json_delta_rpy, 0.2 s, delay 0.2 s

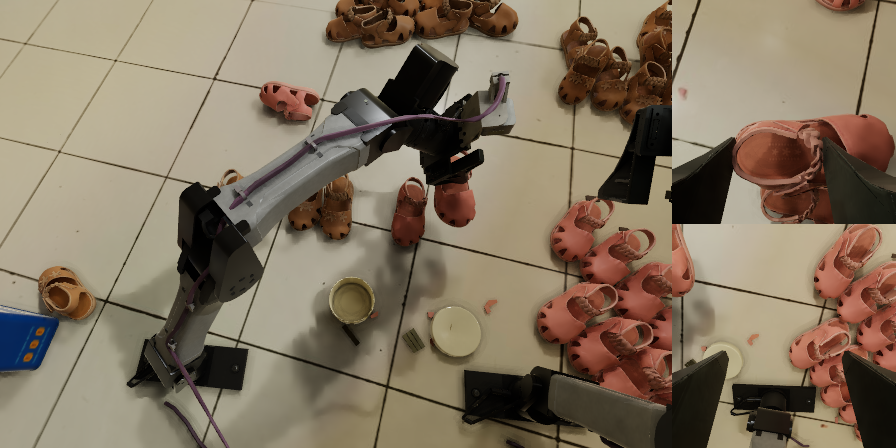R 274 -345 304, 47 3 -88, 2 -100 -2, 86. L 380 -166 173, 6 -85 -53, -100 -5 -3, 63. Camera 57 0 707, 34 8 -94, 9 -99 -5

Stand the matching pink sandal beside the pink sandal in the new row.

{"right": {"grip": 1.00}, "left": {"position": {"x": -1.1, "y": -0.8, "z": -20.7}, "rotation": {"roll": 1.1, "pitch": 0.8, "yaw": -0.5}, "grip": 0.64}}
